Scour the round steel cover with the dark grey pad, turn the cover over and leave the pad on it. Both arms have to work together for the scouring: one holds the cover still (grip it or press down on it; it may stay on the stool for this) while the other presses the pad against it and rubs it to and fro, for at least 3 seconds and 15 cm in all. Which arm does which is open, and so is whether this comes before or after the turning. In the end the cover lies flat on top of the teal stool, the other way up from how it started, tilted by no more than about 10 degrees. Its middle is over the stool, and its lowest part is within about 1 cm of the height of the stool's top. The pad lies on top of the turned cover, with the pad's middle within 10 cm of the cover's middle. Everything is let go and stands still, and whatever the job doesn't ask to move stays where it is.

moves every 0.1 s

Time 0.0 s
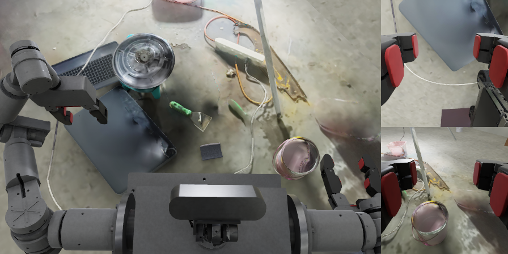C573 R629769305502534594600497498106e677740247 L406777346501600498600499498106e368714318

R491502502501497500500e500501503
R470508506505490499500e499502512
R446520511510481496500e498503522
R436535517512475492500e497502532
R442552525512474488500e496499540
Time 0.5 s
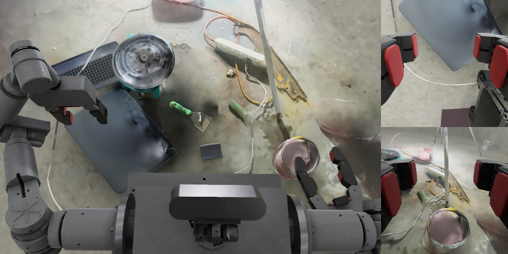C573 R606781311475522594595486528106e676740257 L406777346501600498600499498106e368713318

R460565539511477483500e495496542
R483567555510482480500e496492541
R504558566509489481500e496489535
R516541564507495485500e497490526
R515522543504498491500e498493516
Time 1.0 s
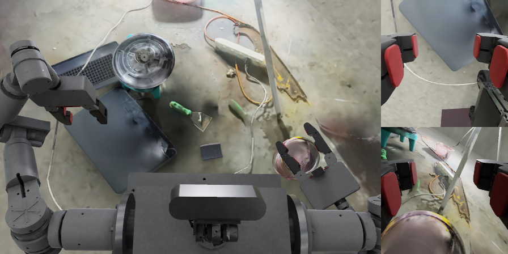C573 R603810340459519589576453545106e674737275 L406777346501600498600499498106e368713318

R507507517502499497500e499497506
R502500503
hold
hold
hold
L503503503500498499500e500501500
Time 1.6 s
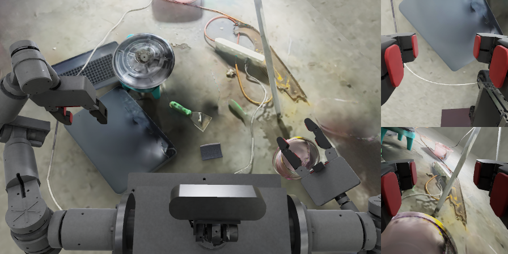C573 R603811343459518589575452545106e674736276 L406777347501600498600499498106e368714318

L511511511501493498500e501506499
L520522523503486496500e502511498
L525533535504480495500e502516497
L526540544505476495500e503519496
L523545551507475495500e503522495
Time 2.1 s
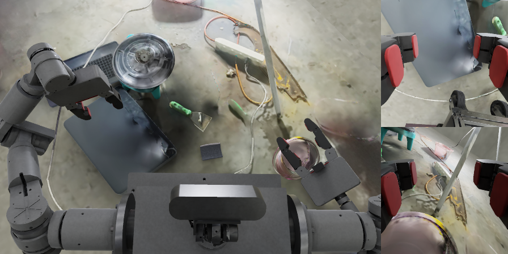C573 R603811343459518589575452545106e674736276 L417792364509599507595490531106e369721317

L519549556508475495500e503524493
L514549556509477495500e504524492
L510546552509480496500e503523491
L507541545509483497500e504520492
L505533537508487497500e503517492
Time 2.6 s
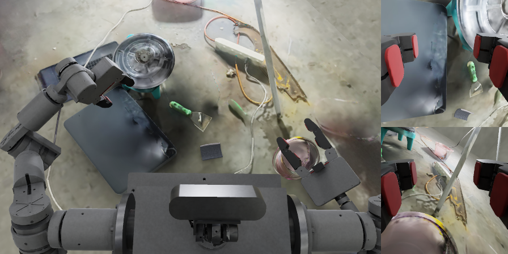C573 R603811343458518589575452545106e674736276 L424814389510596525577476559106e371732313

L503524527506491498500e502512494
L502514515504495499500e501507497
L502505505e500503498
hold
hold
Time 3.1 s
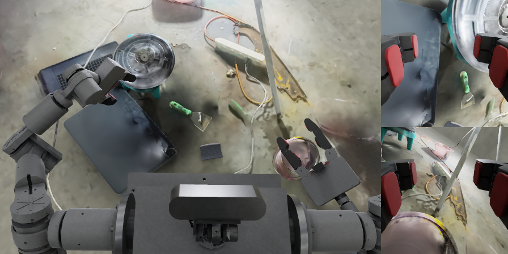C573 R603811343458518589575452545106e674736276 L425821396510594532571471564106e371736310

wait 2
R495503500498499498500 L500502502503499497500
R490506500497497497500 L501504503506498494500
R491505500497497498500 L500504501505499495500
R491504501497497498500 L499504500505499495500
R489506501497496497500 L500504502507498493500
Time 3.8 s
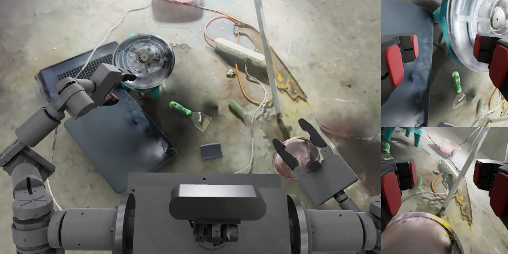C573 R599814343455525586571452551106e675732279 L426823397519589541566458562106e364741301

R492505501498497498500 L499505501505498495500
R492504501497497498500 L500505501505498495500
R489506500496496497500 L502504503507498493500
R491504501498497497500 L501503501505499495500
R491504501498497498500 L500504500505499495500
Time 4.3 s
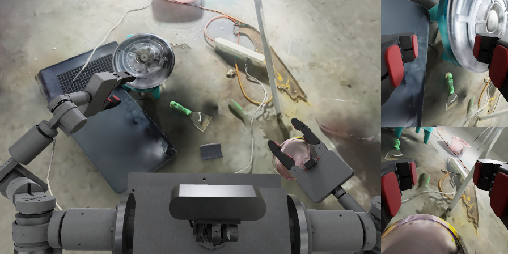C573 R593816343451531582566452558106e676727282 L427825398526582550559445559106e358747288

R489506501497496497500 L501504502506498493500
R492505500497497497500 L500504501505498495500
R492505501497497498500 L500504501505499495500
R489506501497497498500 L501504502507498493500
R491504501498497498500 L501504501505498494500
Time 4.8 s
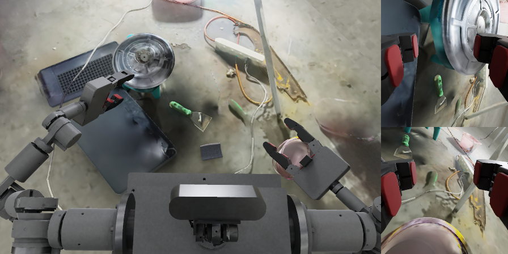C573 R589819343448538577560452564106e676722286 L426827399533573560550433555106e356751274

R491505500497497497500 L501504501505499495500e497503480
R489506501496496497500 L502503502507499493500e498505476
R491504501497497498500 L501502502505498495500
R491504501498497498500 L501504501505498495500
R489506501497496497500 L501504503507498493500
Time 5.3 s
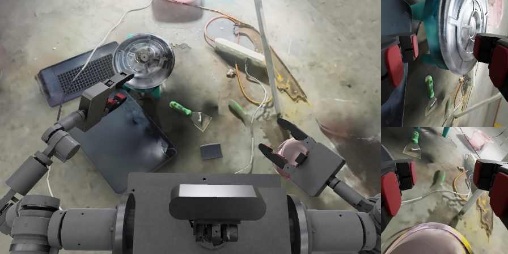C573 R583822343445545571554454571106e676717289 L428827401539561569540422548106e356755263

R492505501497497497500 L501504501505499494500
R492505501497497498500 L502503501504499495500
R489506500497497497500 L502503504506498494500
R490504500498497498500 L501503503505499495500
R491505500497497498500 L502503503502499498500
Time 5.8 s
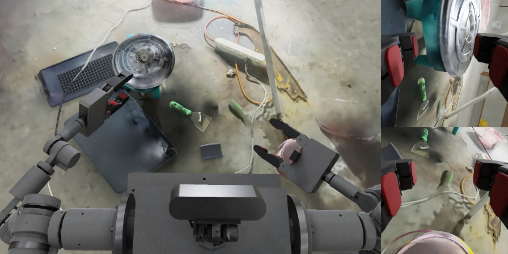C573 R578825343443551565548456576106e675713292 L428830402543552574531415542106e358757257

R489506501496497497500 L503503505501499499500
R491504501497497498500 L502503504e501501503
R491504501498497498500 L502503505
R489506501497496497500 L504503506
R491505501497497498500 L503502505
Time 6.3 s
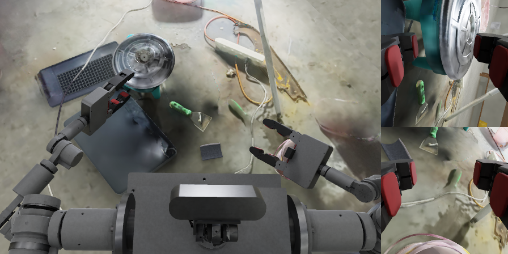C573 R573828344442557558541458581106e673708296 L430831405542551575530414541106e360759258

R491505501497497498500 L502501504
R489506500497496497500 L502502504
R491504500498497498500 L502502504
R491504501497497498500 L501501503
R489506501496496497500 L501501502
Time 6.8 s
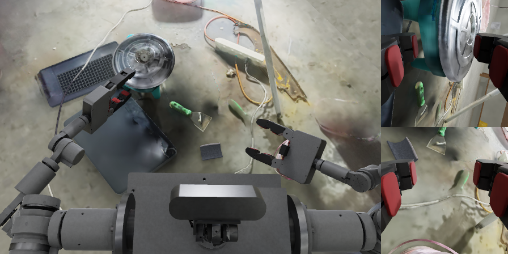C573 R568831344442563551534462586106e670705301 L430832407542551575530414541106e361759260

R491504501497497498500 L502501502
R491504501498497498500 L501500501501500500460
R488506500497496497500 L500499500501500499460
R491505500497497497500 L500500500500500500460
R491505501497497498500 L500500500500500500460
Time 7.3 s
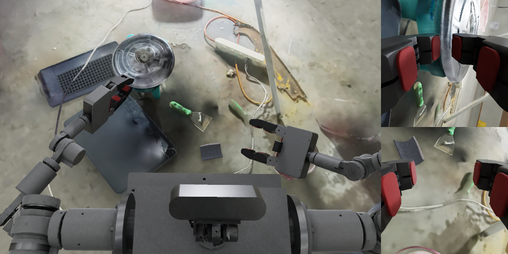C573 R563834344442568544527465590106e665702306 L431832407543550575530414541023e361760260

R488506501497497497500 L500500500500500500489
R491505500497497498500 L500501500500500500488
R491504501497497498500
R489506500497496497500
R491505500497497498500
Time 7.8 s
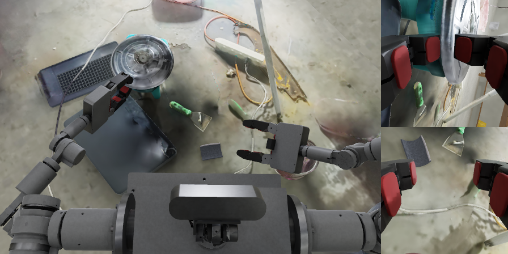C573 R557837344442573536520470593106e659699311 L431832407543550575530414541004e361760260

R490504500497497498500
R489506500497496497500
R491505500498497498500
R490504500497497498500 L498499496
R488506500496496497500 L497499492
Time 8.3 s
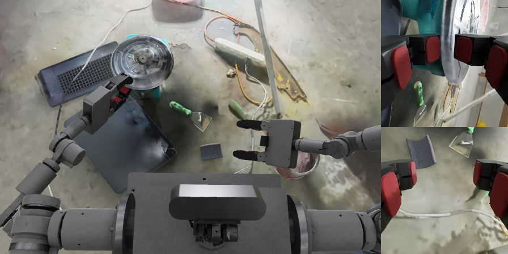C573 R552840344444578528513475596106e653697315 L431832406543550575529413541003e361760259

R491505500497497498500 L497500493
R491504501498497498500 L497500493
R489506500497496497500 L497500491
R491505499497497498500 L498500493
R490505499497497498500 L498500493
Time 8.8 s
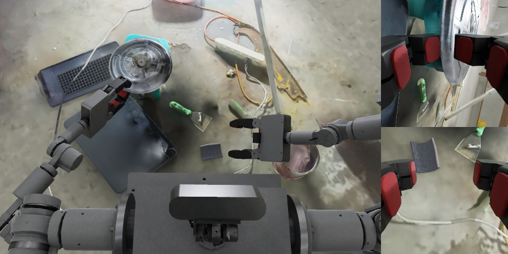C573 R547842345445581521506479598106e647696319 L429832402543550575530414541003e360759256

R488506500496496497500 L497499491
R491504500497497497500 L497500493
R491505499497497498500 L499501497
R489506500497496498500
R491505499497497498500
